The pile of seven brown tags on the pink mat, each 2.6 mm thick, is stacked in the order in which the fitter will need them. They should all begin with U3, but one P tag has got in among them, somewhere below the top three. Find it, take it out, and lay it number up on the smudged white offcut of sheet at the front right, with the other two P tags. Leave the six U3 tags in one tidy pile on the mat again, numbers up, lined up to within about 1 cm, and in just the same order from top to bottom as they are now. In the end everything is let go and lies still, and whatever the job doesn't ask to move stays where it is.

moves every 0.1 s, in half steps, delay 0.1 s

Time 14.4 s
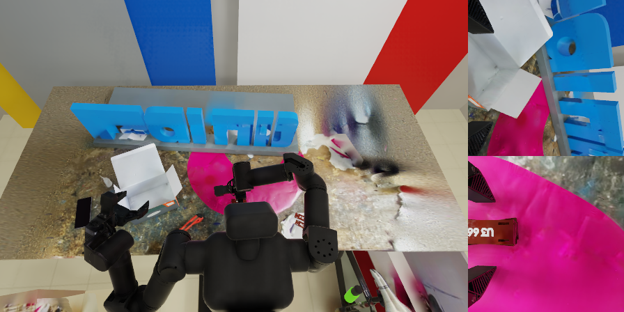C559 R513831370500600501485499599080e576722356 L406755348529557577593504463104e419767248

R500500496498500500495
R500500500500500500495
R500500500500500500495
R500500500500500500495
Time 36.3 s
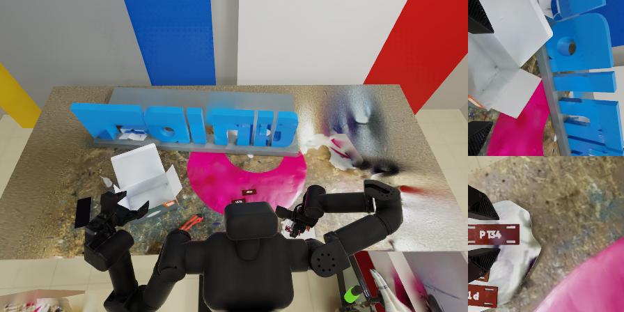C559 R583826330500600500534500594037e638704318 L406755348529557577593504463104e419767248

R500468502
R500468506
R500468506
R500478506
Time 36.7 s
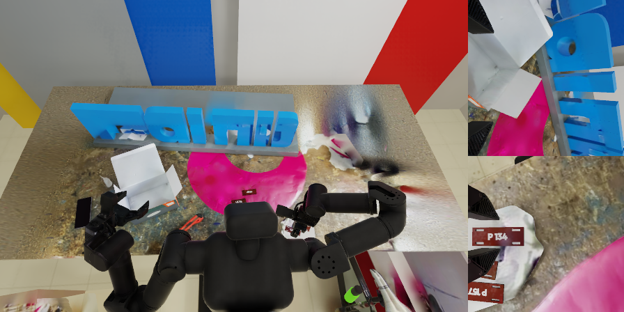C559 R583822329500600499534501594037e639703316 L406755348529557577593504463104e419767248

R500490506
R500496504
hold
hold
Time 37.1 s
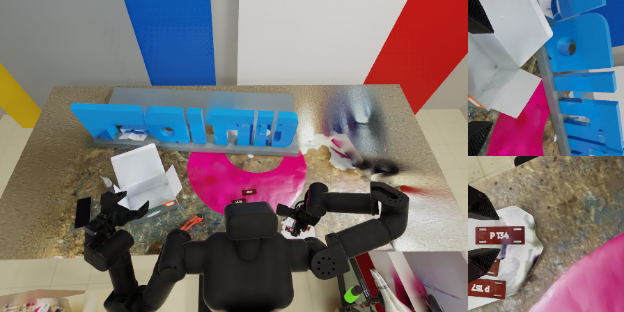C559 R583819330500600500534500594037e640702315 L406755348529557577593504463104e419767248

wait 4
R504502510500498498500e493496512
R512504541500492494500e483490531
R514508581502486490500e465486557
R505512616505480486500e446488582
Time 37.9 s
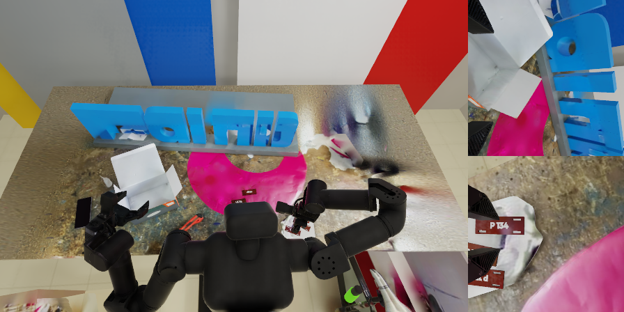C559 R584819336502600500530499595037e636701319 L406755348529557577593504463104e419767248

R480512639505474488500e425494599
R439512647502470492500e407506604
R391510643502468496500e391522603
R348512621500468502500e380536595
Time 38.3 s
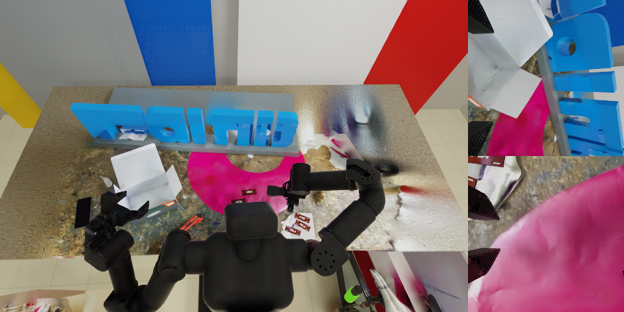C559 R577821365510599505511494599037e621700338 L406755348529557577593504463104e419767248

R322512588496470508500e376546579
R315510556491474512500e383552559
R327508528491478512500e398552541
R362506508493486512500e419542526
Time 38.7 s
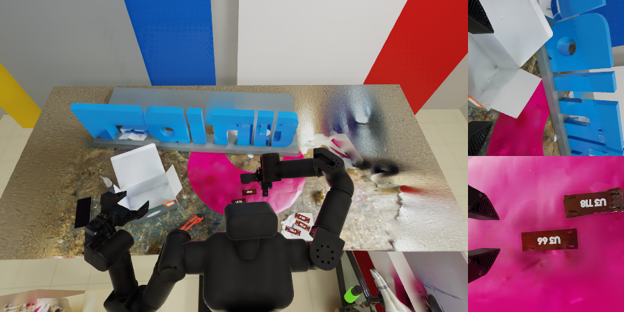C559 R543821383504600503491497600037e598707352 L406755348529557577593504463104e419767248

R414506494494492508500e451528512
R466504496e480514505
R492504498
hold
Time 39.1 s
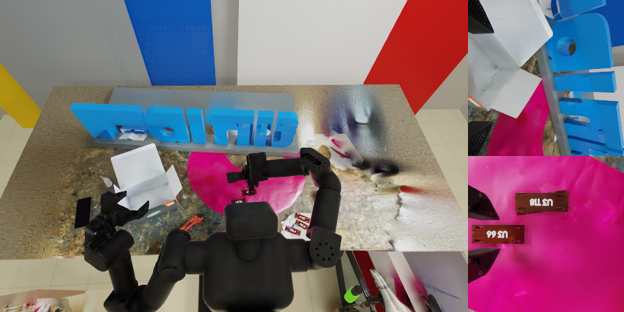C559 R528822383500600500485500599037e588712355 L406755348529557577593504463104e419767248

hold
R498502496
R498502496
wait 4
R500510500
R500516502
R502520502
R502518502
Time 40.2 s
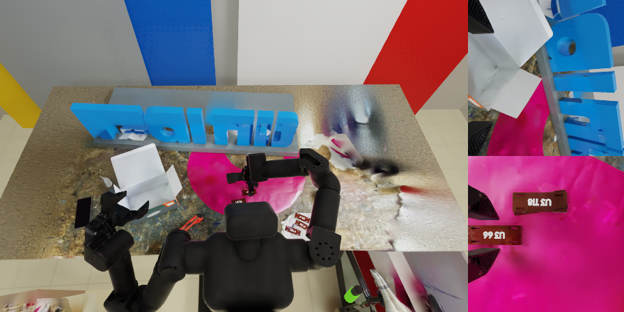C559 R528824383500600500485500599037e588714355 L406755348529557577593504463104e419767248

R502516500
R502514500
R502514502500502500500
R502512502
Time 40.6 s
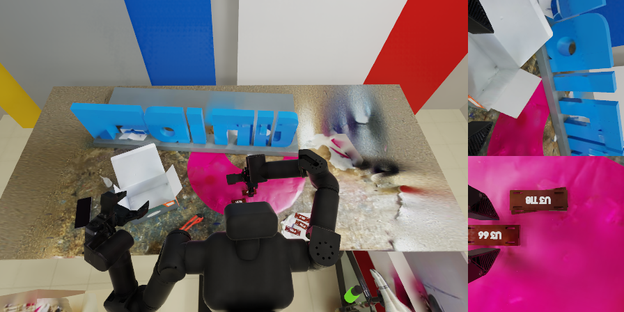C559 R528827383500600500486500599037e588716355 L406755348529557577593504463104e419767248

R502508502
R502508502
R502508502
R502508500
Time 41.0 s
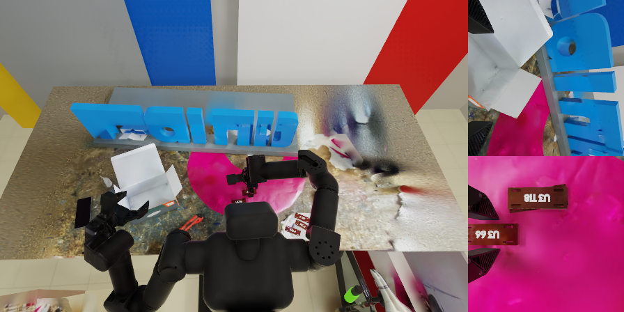C559 R528828383499600500486500599037e587717355 L406755348529557577593504463104e419767248

R502504502
R504502502
R502500502500500498483
R502500502500500498483
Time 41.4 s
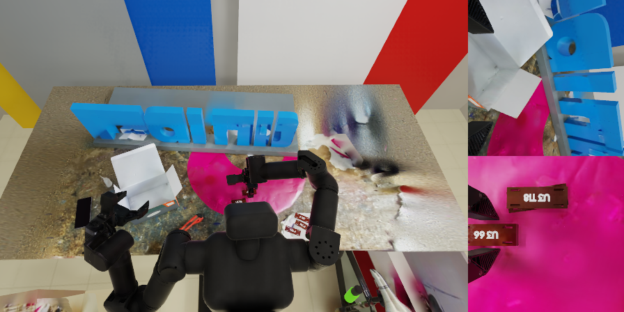C559 R528829383500600500486500599035e587717355 L406755348529557577593504463104e419767248

R504500500500500500488e504508498
R504502498500502500493e506508498
R504502498500502500493
R502502498500500498493
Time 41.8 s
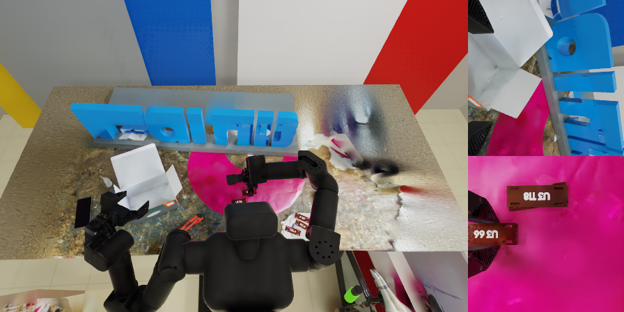C559 R528829383500600500486500599028e587718355 L406755348529557577593504463104e419767248

R502490498
R502478498
R500476504
R500484510
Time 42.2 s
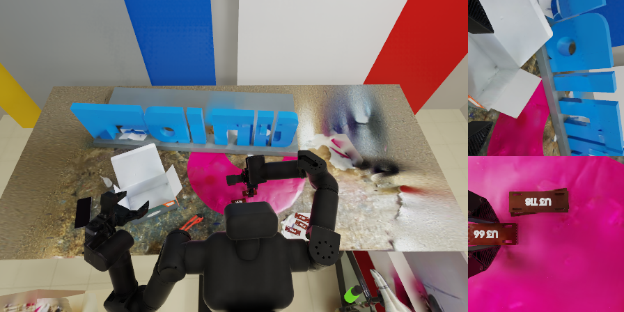C559 R528827382501600499486501599028e587717355 L406755348529557577593504463104e419767248

R500492506
R498494506
R498494506
R498494506
R498496506
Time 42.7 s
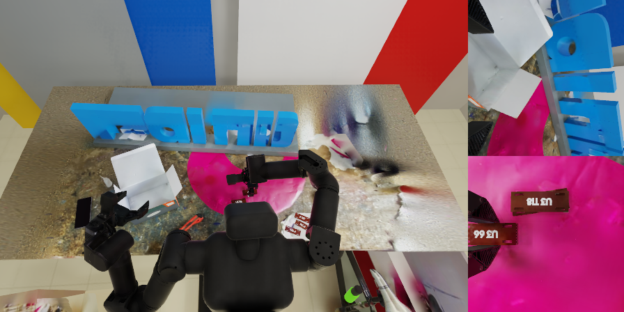C559 R528826382501600500486501599028e588716355 L406755348529557577593504463104e419767248

R500498506
R500498504
hold
hold
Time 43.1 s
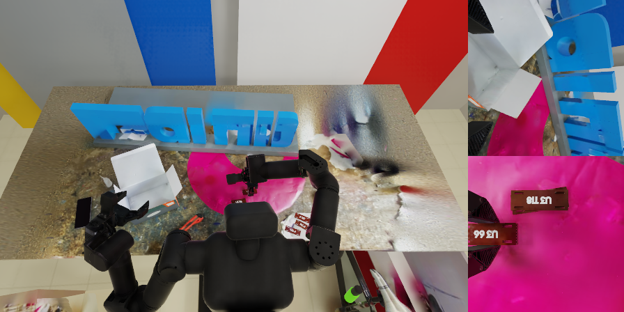C559 R528826383500600500486500599028e587716356 L406755348529557577593504463104e419767248

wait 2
R479502485500498502490e488500503
R434502447500494502490e454502508
R404502412498490500504e423502511
R418502418498488500500e432502507
R462502458500492500490e468502503
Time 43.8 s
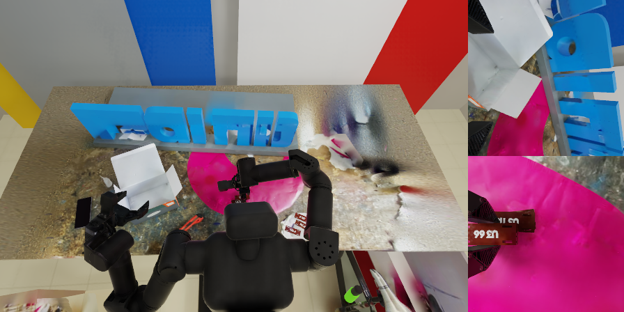C559 R516826372500600500483500599028e579716357 L406755348529557577593504463104e419767248

R493502488
R500502496498500500504
R498502496
R498502496500500500490
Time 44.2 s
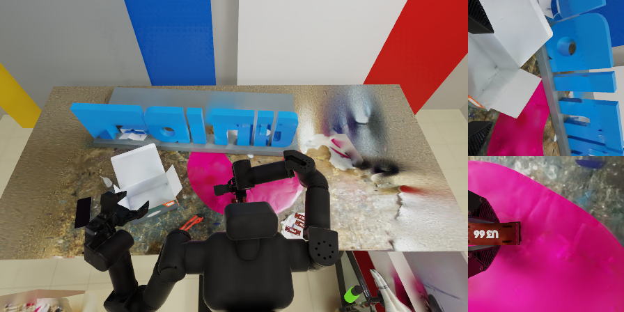C559 R513826369500600500481500598028e576716357 L406755348529557577593504463104e419767248

R498502496
R498502494498500500504
R500502496
R500502500500500500490
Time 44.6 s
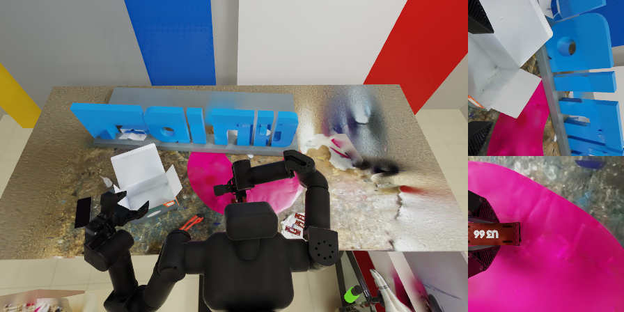C559 R513826369500600500481500598028e576716357 L406755348529557577593504463104e419767248

hold
R500506500500500500504
R500510500
R500508500500500500490
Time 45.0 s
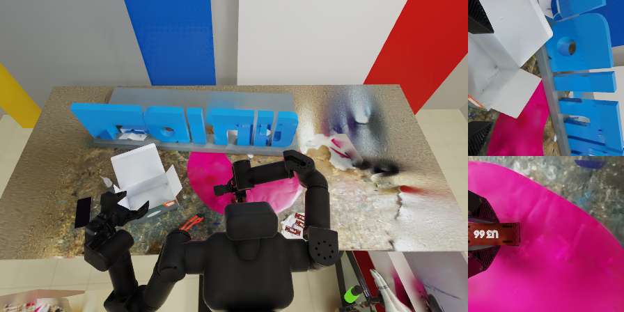C559 R513827369500600500481500598028e576716357 L406755348529557577593504463104e419767248

R500504500500500500516
R500502502500500500517
R500500502500500500513
R500500500500500500505
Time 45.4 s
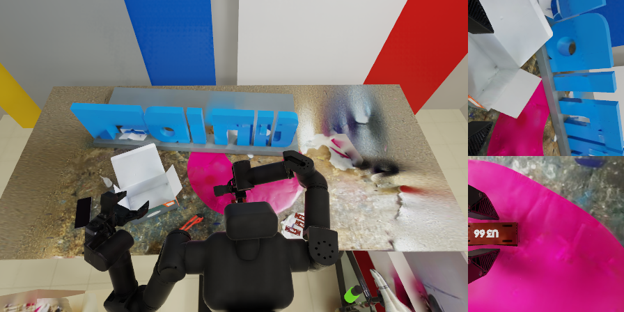C559 R513827369500600500481500598040e575717357 L406755348529557577593504463104e419767248

hold
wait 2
R500488500
R500476500
R500468504e510492500
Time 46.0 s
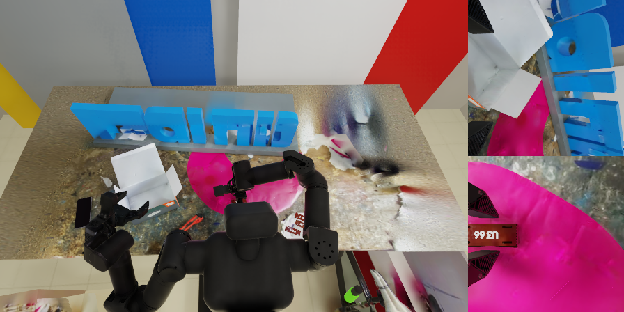C559 R513827368500600500481500598043e575717357 L406755348529557577593504463104e419767248

R502476506e510498500
R500490502
hold
hold
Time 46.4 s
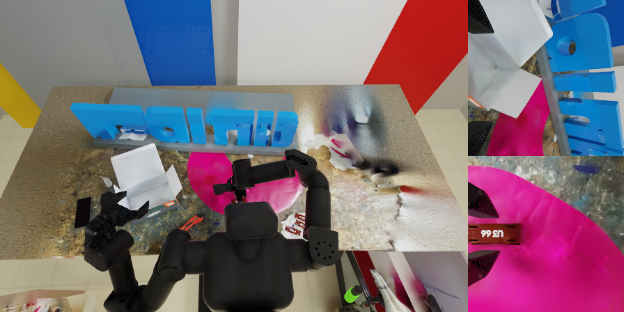C559 R513823369500600500481500598043e578714357 L406755348529557577593504463104e419767248

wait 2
R513472513e514478501
R543412534e544428496
R562360553e569388487
R552374548506500500500e559402481
R523436527506500500500e527450487
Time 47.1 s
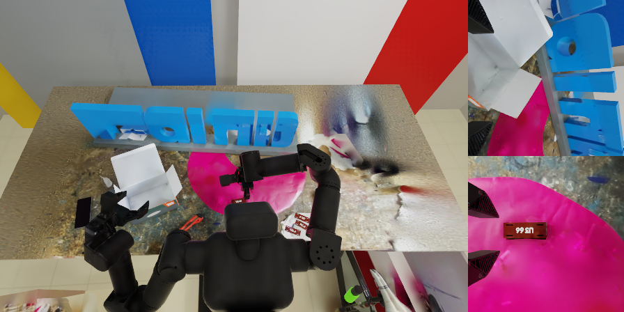C559 R522805374500600498481502598043e585703356 L406755348529557577593504463104e419767248

R504482508
hold
hold
hold
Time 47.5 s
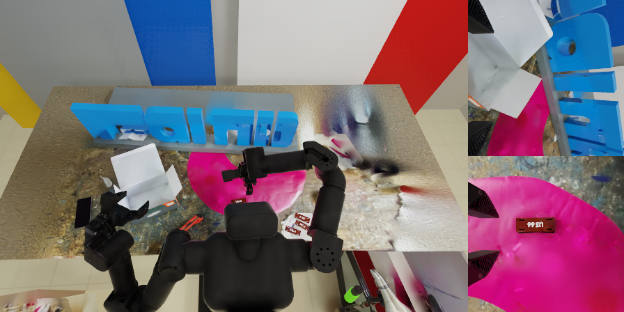C559 R523800376500600500481500598043e588698354 L406755348529557577593504463104e419767248

hold
hold
hold
hold
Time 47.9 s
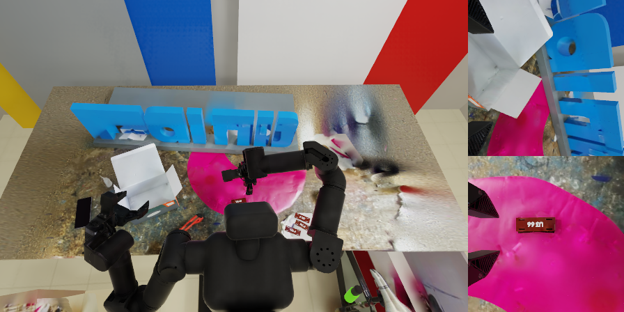C559 R523800376500600500481500598043e588698354 L406755348529557577593504463104e419767248

hold
hold
hold
hold
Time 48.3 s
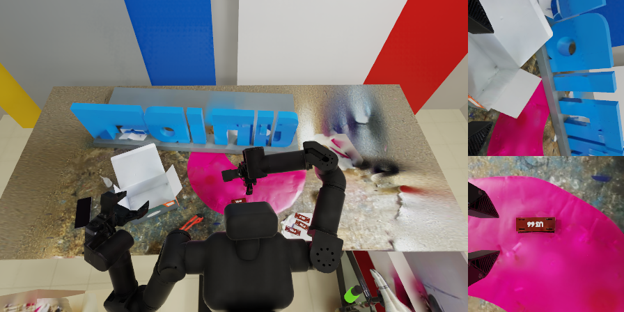C559 R523800376500600500481500598043e588698354 L406755348529557577593504463104e419767248

hold
hold
hold
hold
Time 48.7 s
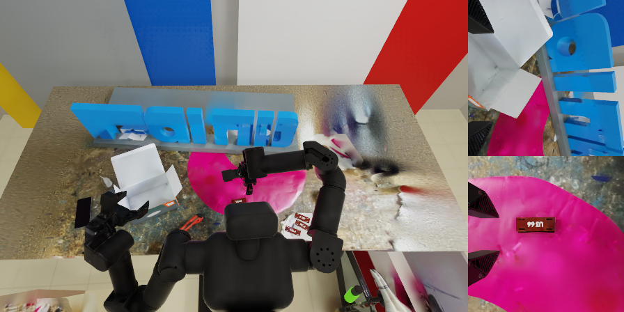C559 R523800376500600500481500598043e588698354 L406755348529557577593504463104e419767248

done
